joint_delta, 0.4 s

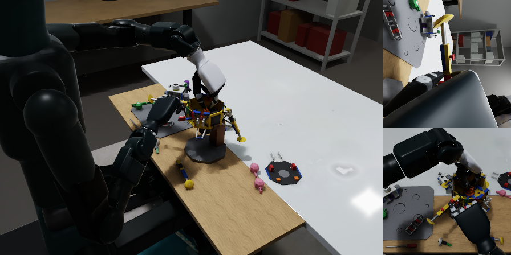R joints -8 -4 33 -23 -110 3 2, 392 28 193, 72 66 -23, 22 10 97, 11, tips -31 66 212, -23 95 206, -28 67 143, -46 80 131, -69 90 130. L joints -82 20 -64 19 15 -2 -49, 470 -54 183, -19 -19 -96, 73 -68 -1, 3, tips 10 82 216, 3 108 212, 16 74 153, 34 84 140, 58 94 142. Camera -34 -789 747, 42 69 -58, 85 -52 -1

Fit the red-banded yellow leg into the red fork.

R497502500514501502489489t500500500i500501500m500500500 L504498496497503504499497t500500500i500500500
